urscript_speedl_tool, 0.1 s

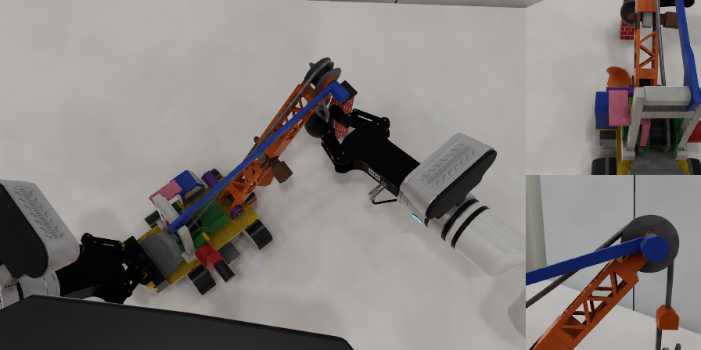R 88 644 338, -63 25 73, 76 0 65, 20. L -150 658 158, 49 79 38, 63 -2 -77, 12. Camera 756, 0 93 38, 100 0 0

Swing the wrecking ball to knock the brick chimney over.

speedl(in_tool([0.001, 0.004, 0.002, -0.01, 0.03, -0.07]), a=5) # right
rq_move(255) # right
speedl(in_tool([0.000, 0.000, 0.000, 0.00, 0.00, 0.00]), a=5) # left
rq_move(255) # left
